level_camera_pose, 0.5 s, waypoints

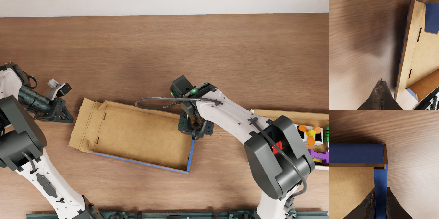R 87 854 239, 3 100 -9, 98 -5 -21, 9. L -327 845 284, 54 83 -15, 81 -56 -15, 0. Camera 886, -1 94 35, 100 1 0
R522713310503600491598495479009 L418711321554583485581444485000

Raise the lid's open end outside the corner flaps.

R522714310503600491597495477000 L421716321558580485578440483000
